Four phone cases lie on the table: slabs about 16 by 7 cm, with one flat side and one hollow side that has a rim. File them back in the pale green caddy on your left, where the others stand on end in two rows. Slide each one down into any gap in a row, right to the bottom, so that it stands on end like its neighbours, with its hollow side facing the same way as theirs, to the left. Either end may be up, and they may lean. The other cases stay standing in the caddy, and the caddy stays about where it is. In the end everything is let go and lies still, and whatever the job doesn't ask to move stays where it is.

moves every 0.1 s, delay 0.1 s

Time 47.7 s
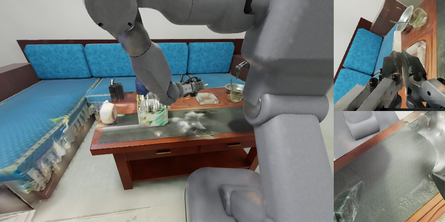C531 R621568451469586459409487540088e714476430 L551568435567515573527586457008e474484331

R502501500 L448480501486479487493
L448481501485479488493e528467463
L450481501485479488493e530467466
Re497490501 L450480502486479488493
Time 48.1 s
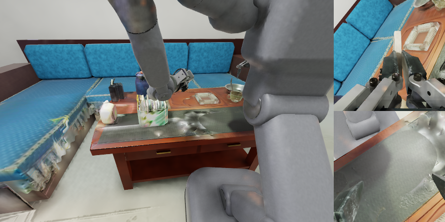C531 R622568451470586460409487540088e713472430 L528561435544522587558567454008e484470317

Re496488501 L451482502486480488493
R502500500 L451485501485480488493e539482466
L450485502486479488493e541492463
L451483504487479488493
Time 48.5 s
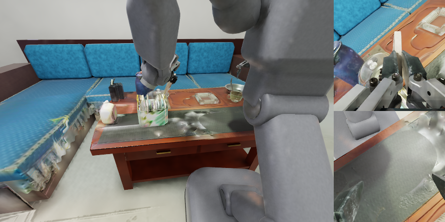C531 R622568451470586460409487540088e712470430 L506555434521535591583544464008e496459307

L451486504487480488493
Re496490501 L451490503486480488493e516501487
Re496489501 L449494503485479488493e509508491
L448493504486480489493
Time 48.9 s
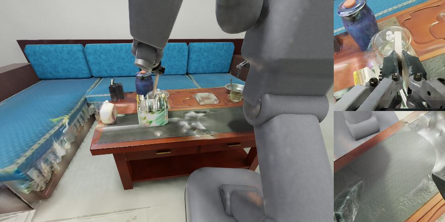C531 R622568451470586460409487540088e712469430 L486551434501552585597520487008e505457301

L450497504487481489493
L452502503487482490493e484524504
L464503502491487493493e487534498
L476497506497491495493
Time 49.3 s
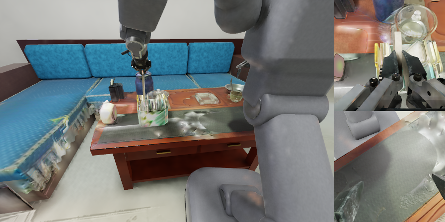C531 R622568451470586460409487540088e711468430 L466552433490569572599503511008e501461302

L489500503498496498493
L496500502e498510499
Le500510497
hold
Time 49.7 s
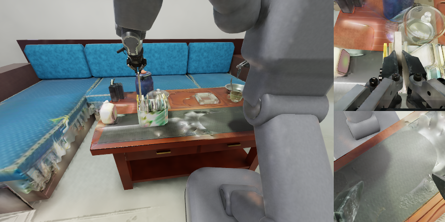C531 R622568451470586460409487540088e711468430 L462551434487571570599501517008e499466302

hold
L501501499
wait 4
L501504499
L501507498
L501514498e501525494
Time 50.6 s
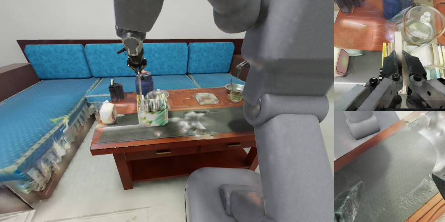C531 R622568451470586460409487540088e711468430 L462552434488571570599501517008e499469301

L501520498e500531494
L502525500
L501529500
L501532501
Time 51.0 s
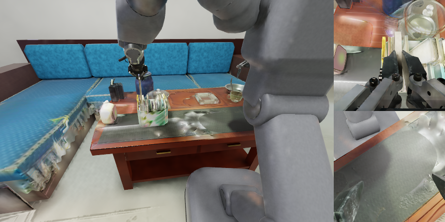C531 R622568451470586460409487540088e711468430 L463561433487570570599501517008e499477300

L500533501e493521504
L500534500e494524504
L500533501
L500533501
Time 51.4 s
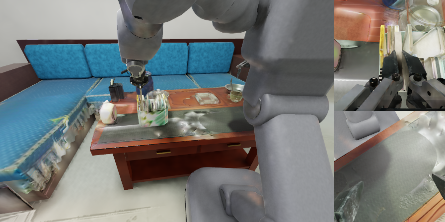C531 R622568451470586460409487540088e711468430 L463574433487570570599501517008e496483302

L500534500
L500534500
L500533500
L500529500
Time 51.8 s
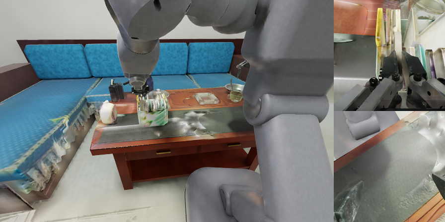C531 R622568451470586460409487540088e711468430 L463587434488570570599501517008e493488305

L499525500
L499516500e498512503
L499510500e500509501
L500504501
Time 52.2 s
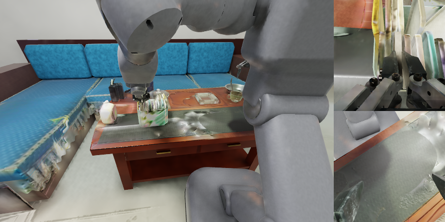C531 R622568451470586460409487540088e711468430 L463596433488571570599501517008e491492308

hold
L499500501500500500514
hold
hold
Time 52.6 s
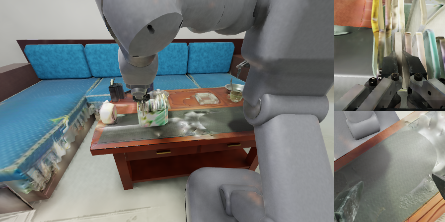C531 R622568451470586460409487540088e711468430 L463597433488571570599500517013e491493308

L500500501500500500494
L500500501500500500491
L500500500500500500493
hold
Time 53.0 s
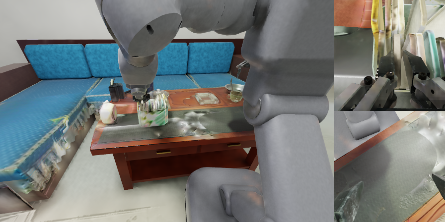C531 R622568451470586460409487540088e711468430 L463597434488571570599500517013e491493308

hold
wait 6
L500497500
L500494500
L500482500
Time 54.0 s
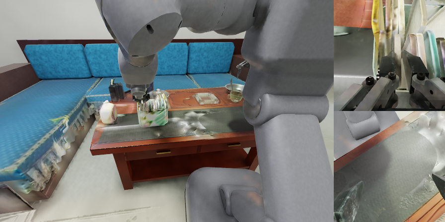C531 R622568451470586460409487540088e711468430 L463596434488571570599501517012e491492308

L501473501
L500459505
L501450507
L500446509501501500540
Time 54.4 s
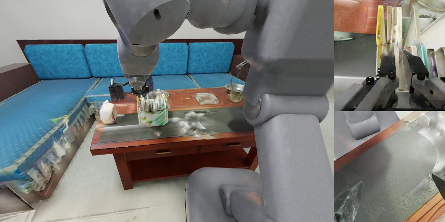C531 R622568451470586460409487540088e711468430 L462584434488571569598500517012e493488305

L500448509501501500540
L499462507500501501540
L500474505500501501539
L501488503500500500528
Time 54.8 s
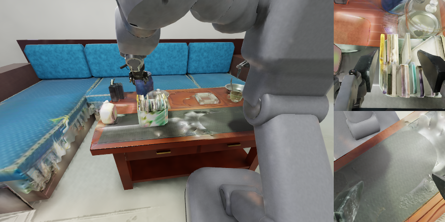C531 R622568451470586460409487540088e711468430 L462567437488571569599500517057e495484303

L501496501501500500516
L501500500500500500505e499495501
Le499494501
hold
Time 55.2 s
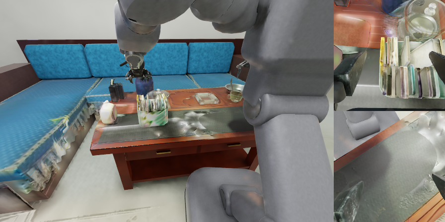C531 R622568451470586460409487540088e711468430 L462565437488571570599500517079e496483303

L502499501
hold
hold
hold
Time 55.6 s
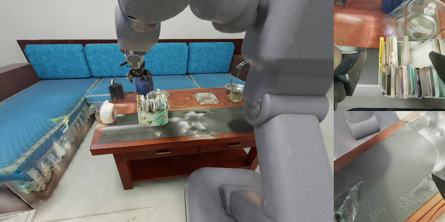C531 R622568451470586460409487540088e711468430 L462565437488571570599500517079e495482303

hold
hold
hold
hold
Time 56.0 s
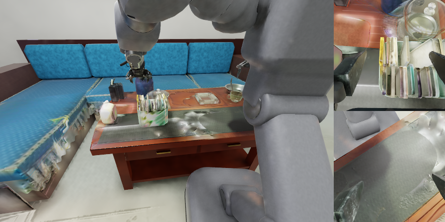C531 R622568451470586460409487540088e711468430 L462565437488571569599500517079e495482303

hold
hold
hold
hold
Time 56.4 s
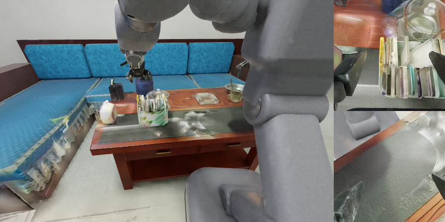C531 R622568451470586460409487540088e711468430 L462565437488571569599500517079e495482303

hold
hold
hold
hold
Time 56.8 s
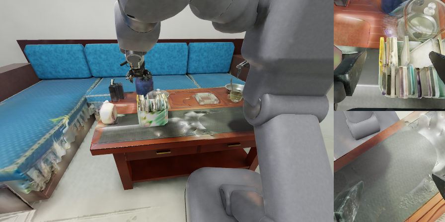C531 R622568451470586460409487540088e711468430 L462565437488571570599500517079e495482303

done
